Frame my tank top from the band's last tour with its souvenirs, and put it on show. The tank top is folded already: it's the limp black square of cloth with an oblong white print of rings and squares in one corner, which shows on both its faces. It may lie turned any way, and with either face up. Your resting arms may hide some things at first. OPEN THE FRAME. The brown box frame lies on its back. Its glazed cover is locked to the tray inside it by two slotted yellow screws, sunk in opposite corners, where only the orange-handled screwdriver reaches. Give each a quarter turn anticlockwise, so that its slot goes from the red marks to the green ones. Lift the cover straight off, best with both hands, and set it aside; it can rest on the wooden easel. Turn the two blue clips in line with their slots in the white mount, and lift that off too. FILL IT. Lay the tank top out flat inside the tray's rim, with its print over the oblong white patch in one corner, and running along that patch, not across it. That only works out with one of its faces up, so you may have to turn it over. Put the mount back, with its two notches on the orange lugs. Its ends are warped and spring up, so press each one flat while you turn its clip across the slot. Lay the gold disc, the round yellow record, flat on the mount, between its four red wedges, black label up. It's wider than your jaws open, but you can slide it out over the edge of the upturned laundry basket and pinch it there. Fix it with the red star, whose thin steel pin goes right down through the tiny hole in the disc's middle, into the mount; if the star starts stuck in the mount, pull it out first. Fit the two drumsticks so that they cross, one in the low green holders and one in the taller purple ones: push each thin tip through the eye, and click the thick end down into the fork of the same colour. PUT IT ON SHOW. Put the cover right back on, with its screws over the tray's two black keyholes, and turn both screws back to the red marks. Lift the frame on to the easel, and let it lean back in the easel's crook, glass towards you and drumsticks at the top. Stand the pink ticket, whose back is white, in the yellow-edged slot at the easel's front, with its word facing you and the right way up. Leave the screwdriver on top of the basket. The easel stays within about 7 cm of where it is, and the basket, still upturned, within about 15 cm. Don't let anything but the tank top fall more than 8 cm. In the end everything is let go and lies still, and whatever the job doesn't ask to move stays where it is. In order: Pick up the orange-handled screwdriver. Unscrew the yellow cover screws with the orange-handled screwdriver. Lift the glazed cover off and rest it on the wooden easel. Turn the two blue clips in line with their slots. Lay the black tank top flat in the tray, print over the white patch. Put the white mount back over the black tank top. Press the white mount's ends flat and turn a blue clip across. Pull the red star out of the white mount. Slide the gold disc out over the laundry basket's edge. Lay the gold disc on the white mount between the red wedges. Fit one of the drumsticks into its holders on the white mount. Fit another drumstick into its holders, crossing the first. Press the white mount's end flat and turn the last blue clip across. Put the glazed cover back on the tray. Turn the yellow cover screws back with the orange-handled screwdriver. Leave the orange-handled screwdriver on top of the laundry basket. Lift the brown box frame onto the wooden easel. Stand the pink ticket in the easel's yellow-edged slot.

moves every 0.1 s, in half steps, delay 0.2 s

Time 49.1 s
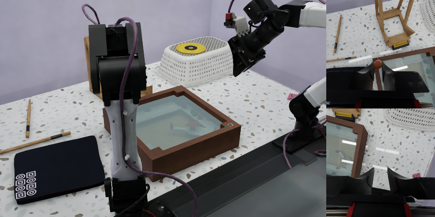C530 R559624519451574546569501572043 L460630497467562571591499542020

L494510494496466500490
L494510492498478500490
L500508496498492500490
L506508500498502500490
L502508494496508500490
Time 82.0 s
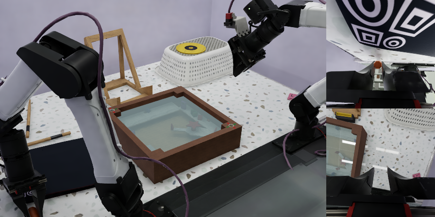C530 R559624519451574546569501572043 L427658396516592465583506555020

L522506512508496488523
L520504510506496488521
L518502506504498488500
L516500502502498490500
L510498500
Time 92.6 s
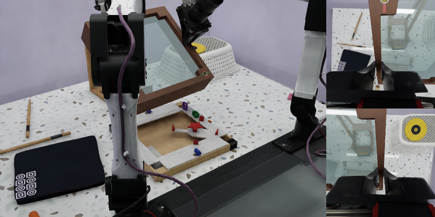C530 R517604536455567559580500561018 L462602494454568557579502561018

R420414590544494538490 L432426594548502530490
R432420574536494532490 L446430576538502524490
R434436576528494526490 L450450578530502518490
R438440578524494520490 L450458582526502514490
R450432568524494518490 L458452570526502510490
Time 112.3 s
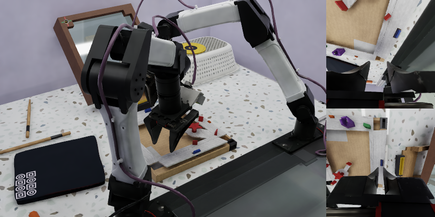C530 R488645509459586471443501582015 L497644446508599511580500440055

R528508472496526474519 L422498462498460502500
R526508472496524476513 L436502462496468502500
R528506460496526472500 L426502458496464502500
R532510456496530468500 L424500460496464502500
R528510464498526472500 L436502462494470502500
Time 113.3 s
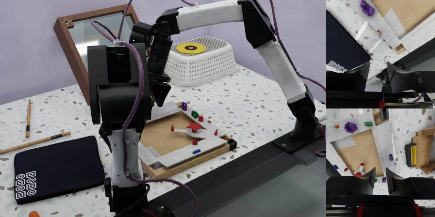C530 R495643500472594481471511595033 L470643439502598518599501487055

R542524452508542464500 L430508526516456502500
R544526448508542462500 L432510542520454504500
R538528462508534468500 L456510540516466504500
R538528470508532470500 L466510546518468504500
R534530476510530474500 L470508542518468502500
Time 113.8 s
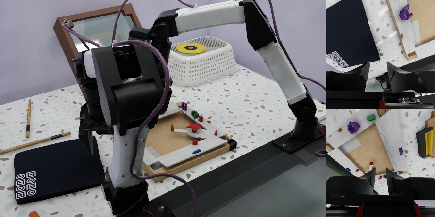C530 R499642492482598489491510599033 L459643443496597526600502508055

R532530476510528474500 L470510542516468502500
R530530474508522476500 L470510534514470502500
R528530480506516478500 L478510522510476502500
R524530482506514480500 L480510516506478502500
R522532482506510480500 L480514512504480502500
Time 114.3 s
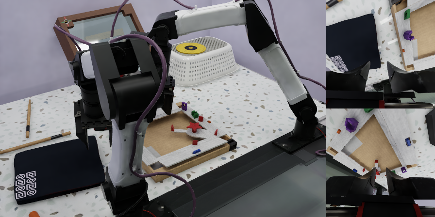C530 R502642488488599494506507600033 L456644451491593535598501520055

R522532478506508480500 L480516508502478500500
R522532474506508480500 L480516508502478502500
R522534476506508482500 L480516506502478502500
R520534478506508482500 L480516506502480502500
R520534486506506482500 L482516502500484502500
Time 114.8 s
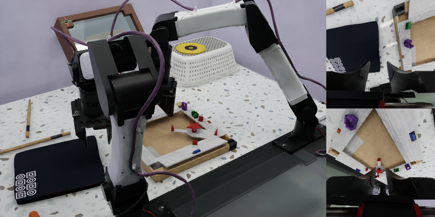C530 R504642485491600497511504599033 L454645454490592538596500527055

R520534490506504482500 L484514496498486502500
R518534494504502484500 L486512494498488504500
R516534496504500484500 L486510490498488504500
R516534496504500484500 L486510490496488504500
R516534496504500484500 L488510490496490502500
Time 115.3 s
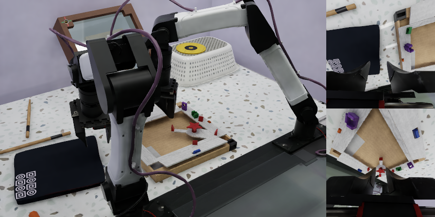C530 R504642484492600498514503599033 L454646456489592539596499529055

R514532496502500486500 L490506492498492502500
R510522496502500490500 L492506494498494502500
R506508498 L496504496
hold
hold
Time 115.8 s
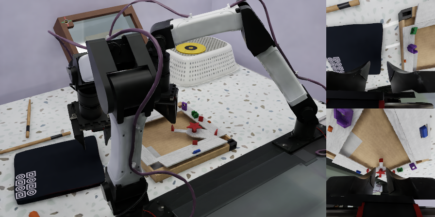C530 R506646483498600499514501599033 L452647455486592537594500533055

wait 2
R494516502500500502500 L498522504502502500500
R490530502500502504500 L496540506504502502500
R490540502 L496550508506504502500
R492548502 L494544508504504502500
R492546502 L492530514506504504500
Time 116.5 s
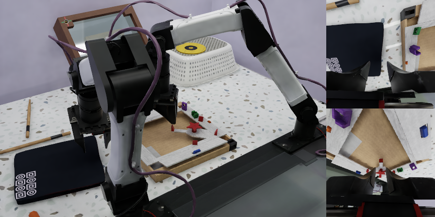C530 R506647483498600500514500599033 L453653454486592536594500534055

R492544502 L492522514508504504500
R494534502 L494514510506504504500
R494530502 L498512506
R496526502 L498510504500504500500
R498526502500502500500 L500514500
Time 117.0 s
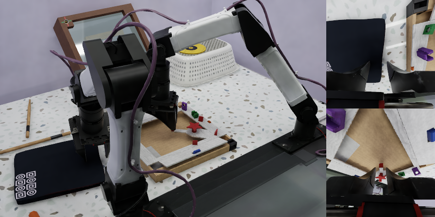C530 R506652483498600500514500599033 L452658455485591538594501535055

R500526502 L502518496
R500526502 L504520494496504498500
R502524502 L504518494
R502522502 L504516492496504498500
R500518502 L506514492496504498500
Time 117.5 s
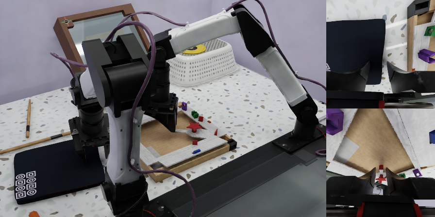C530 R506654483498600500515500599033 L452659455485591538594501535055

R498516502 L506512490496504498500
R498516502 L506512490496504498500
R500514502 L506512490496504498500
R498510502500500498466 L506512490496504498460
R498506502500500498466 L506510490496504498460
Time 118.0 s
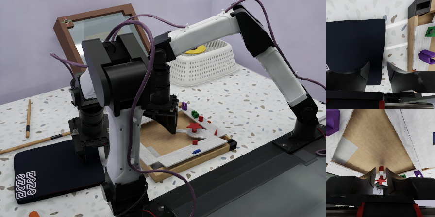C530 R506655483498600500515500599033 L451659455485591539594501535055

R498502502500500498480 L512510492496504494460
R498500500498500500487 L512512484492502494481
R498500500498500500487 L508512482490502496488
R498500500498500500486 L506512482490500498491
L506510482490500498491
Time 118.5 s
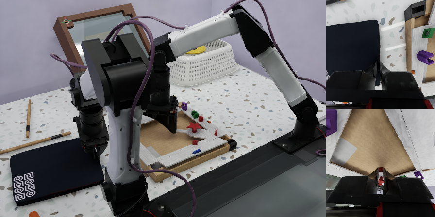C530 R506656483498600500515500599014 L452659457486590541594499533009

L506510482490500498491
L506510482490500498491
L506510482490500498491
L506510480490500498491
L504510480490500498491
L504510480490500498491
L504510480490500498491
L506510482490500498491
L506510482490500498491
L506510482490500498491
L504510480490500498491
L504510482490500498491
L504510482490500498491
L506510482490500498491
L506510482490500498491
L506510482490500498491
L504510480490500498491
L504510480490500498491
L504510480490500498491
L506510482490500498491
R504488500500500498490 L512494468484502494491
R510474500500500496490 L520476454478506492491
R514464500500500494490 L508448454480506492491
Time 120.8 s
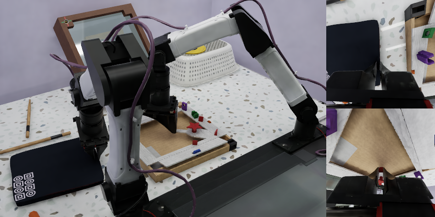C530 R506656483499600500515500599014 L452659457486590541594500533009

R520452500500498492490 L498422456484504494491
R522452500500498492490 L486416476494502498491
R512428508500496502490 L468388496
R504408516502494508490 L462374504510504502491
R528414534502494508490 L456370504510498504491
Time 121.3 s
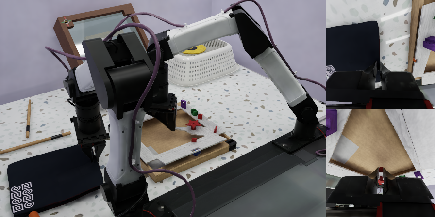C530 R505653483499600500515501599014 L452653448491595528595499532009

R554424552502494506490 L460372502510494504491
R584438564502494502490 L470384496508494502491
R594444568502494502490 L486390496510488502491
R588450564502494504490 L498392502510484504491
R582458560504492506490 L508392506512480506491
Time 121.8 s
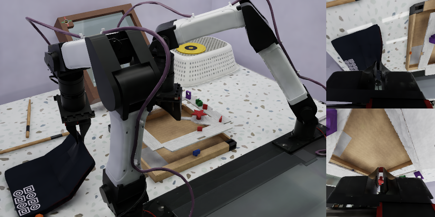C530 R513647491500600499514501599014 L443636447489595528593500537009

R558464542504492506490 L508410506512482506491
R558468542504490506490 L522416510512480508491
R562470546504490506490 L538424510512480508491
R580472556504492504490 L550420514514478510491
R588466564504494504490 L554416520516476510491
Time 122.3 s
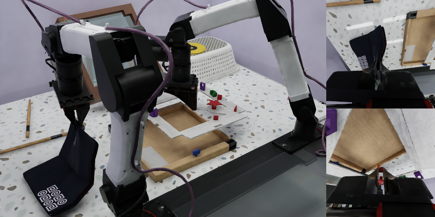C530 R524646500500600499513501599014 L447627447487596526590500544009

R584466566504492506490 L552416522518476512491
R582468560504490506490 L552420526520476510491
R584474558504488504490 L550428528520480508491
R586476556502488502490 L548432530518482508491
R584476554502488502490 L544434532520482508491
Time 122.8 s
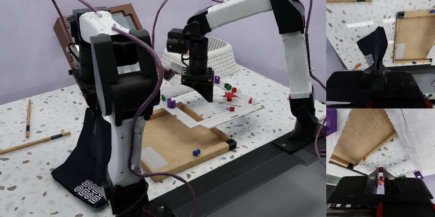C530 R537645511500600499514501599014 L458620450484595526587502549009

R584476554502490502490 L544440536518486506491
R586478552504488502490 L544450540516486504491
R586478550504488502490 L542456542514488504491
R586480550504488502490 L544456544516490504491
R584480550504488502490 L544454544516490504491
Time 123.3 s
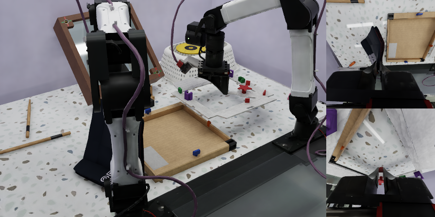C530 R553645525500600499514501599014 L470616455481595526586503551009

R582480550502488502490 L544452544518490504491
R584480546502494500490 L544452546518490502491
R578480542502496500490 L542454542518490502491
R572480532502500500490 L536456540516492502491
R560480522 L528456534516492502491
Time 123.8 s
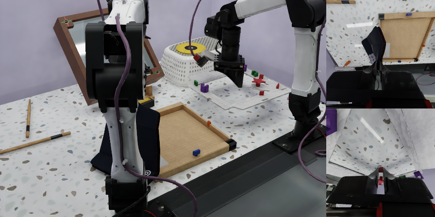C530 R566644536499600499515501599014 L478615460480594526586503551009

R540480506 L526456532516494502491
R524480496502494500490 L524456530518494502491
R514480488502494500490 L522456530518496502491
R512480488 L520456530518496500491
R512480486 L516458528518496500491
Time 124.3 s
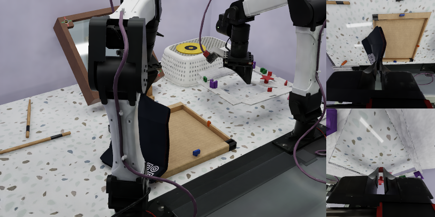C530 R573644541499600499517501599014 L485614464480594526586504552009

R512480486 L516458528518498500491
R512482486 L516458526518498502491
R510488488 L516456528518498500491
R510496490 L512456526518498500492
R508504492 L506458522516496500492
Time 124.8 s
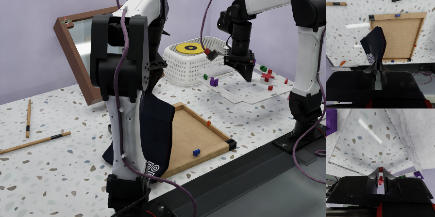C530 R573642541497600502515498599014 L488614467480594527586504551009

R506504494 L504458518516496500492
R504504498 L504460516516496500491
L502460516518498500492
L502460516518498500491
L502464514516498500492
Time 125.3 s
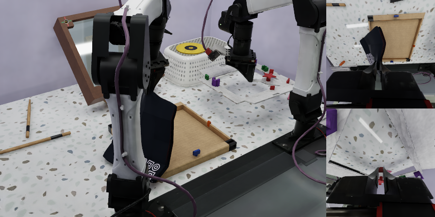C530 R574642540498600500515500599014 L489613468480594527586504551009

L500470510514498500492
L500480504508498500492
L498488500
L500492498
L500494498
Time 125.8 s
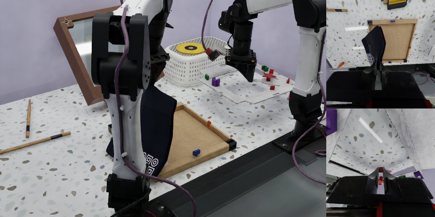C530 R574642540498600500515500599014 L489609470479592532585501552009

hold
hold
hold
hold
hold
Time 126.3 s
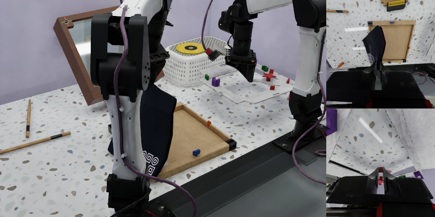C530 R574642540498600500515500599014 L489608469479592533585500552009

hold
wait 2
L498496510508500506491
L496490518516498510492
L498486522522498514491
L498482526526496514491
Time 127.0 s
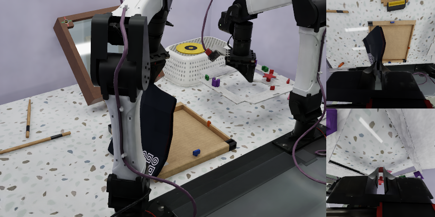C530 R574642540499600500515500599014 L489608470478591534586501552009

L496484526528496514492
L494488524526494514491
L496494520522496514492
L500496518520496512491
L498502516514498508491
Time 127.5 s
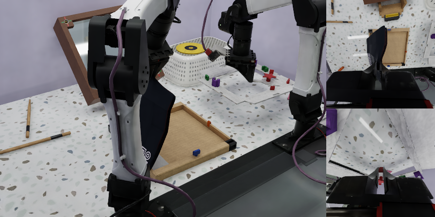C530 R574642540499600500515500599014 L490604472472585545586501551009

L496504512510496506492
L494506512508496504491
L494508510506496504491
L496510508
L496508506
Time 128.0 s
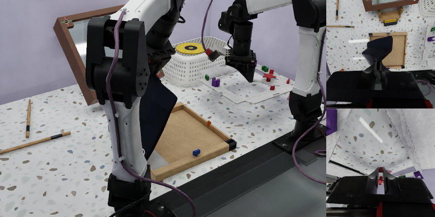C530 R574642540499600500515500599014 L491603473469581550586501552009

L496508506
L498502506
L500500504
hold
hold
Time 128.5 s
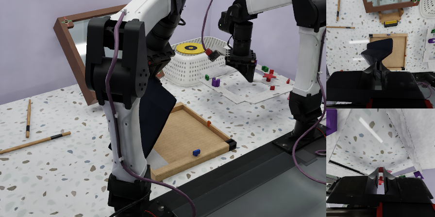C530 R574642540499600500515500599014 L490604474468580551585501553009

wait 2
L508520508500500496492
L516540516504500494492
L524560520502500494492
L532568522500500494492
L540566526498500494492
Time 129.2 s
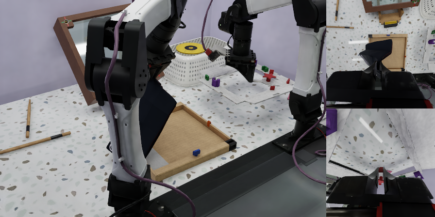C530 R574642540499600500515500599014 L491609475468580551585500553009

L544572528494498494492
L548580530490498494492
L550588530486498494492
L552586528486498494492
L554582528486500494492
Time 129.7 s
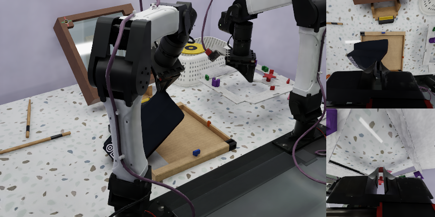C530 R574642540499600500515500599014 L498619479470580552585497553009

L542562518490500494492
L540558516490500494492
L538550516490500494492
L540552516490500494492
L534546514490502494492
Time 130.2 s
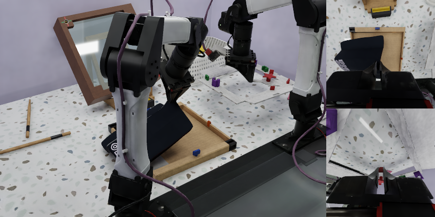C530 R574642540499600500515500599014 L505630483471583548584499554009

L532536514492502494492
L528526514492502494492
L530526512492502494492
L530526512492502494492
L530522512494502494492
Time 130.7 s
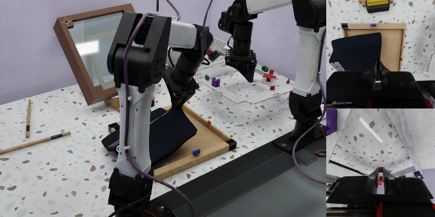C530 R574642540499600500515500599014 L509636484470584545584501554009

L528518514494502494492
L528518516494502494492
L526518514494502494492
L520514510494502494492
L518510508494502494492
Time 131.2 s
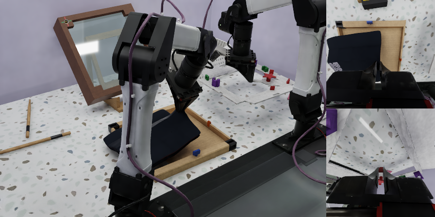C530 R574642540499600500515500599014 L511638485471585544585501553009

L516508508496502496492
L516508508496502496492
L516508506496502496492
L514506504496502496492
L508504502
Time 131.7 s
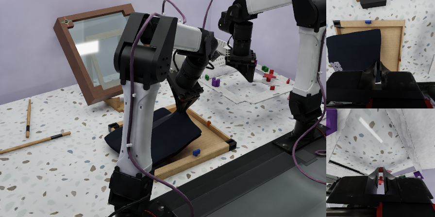C530 R574642540499600500515500599014 L512639486472585543585501553009

hold
hold
L498502496
L496502496
L496502496
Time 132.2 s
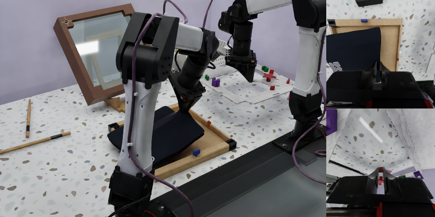C530 R574642540499600500515500599014 L514640487474586543585500553009

L496502496
L496502496
L496502496
L496502496
L496502496
L514518508498502500492
L532534518498506498492
L546548524496508496492
L556550530498510494492
L562544536502510492492
L562538540504510492492
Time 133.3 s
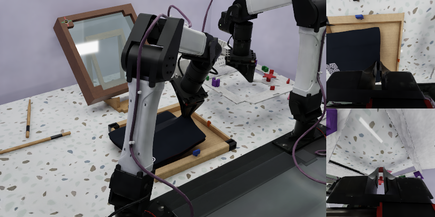C530 R574642540499600500515500599014 L517646488473588539586503551009

L564538544506508492492
L562540544506508492492
L548540532504506494492
L534538522502504494492
L522520516504504494492
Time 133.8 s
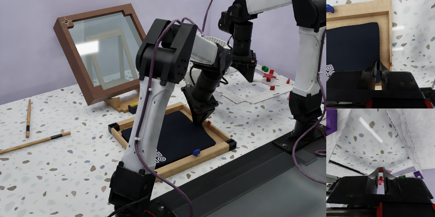C530 R574642540499600500515500599014 L526656492476589539588503547009

L518512516504502494492
L516512514504502494492
L514512512504502494492
L514512512504502494518
L514512512504502494518
L514512512504502494516
L506512504
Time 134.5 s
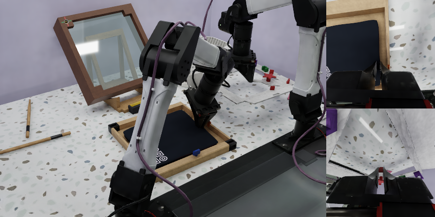C530 R574642540499600500515500599014 L528658494478589540589501546025

L504512502
L504512502
L504510500
L498510496
L494508494
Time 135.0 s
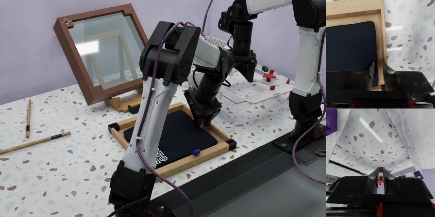C530 R574642540499600500515500599014 L529658494479589540589501546026

L486504484496502502500
L480500476492502504500
L478474474492502504500
L474444472492500504500
L472418472492502502500
L470392474494504500500
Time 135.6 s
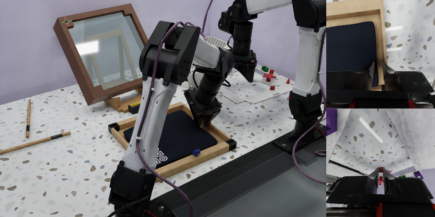C530 R574642540499600500515500599014 L529658494479589541589500545026

L446390468494504500514
L424394466496502498514
L410410464494500498510
L398436450490500502500
L398460442486500504500
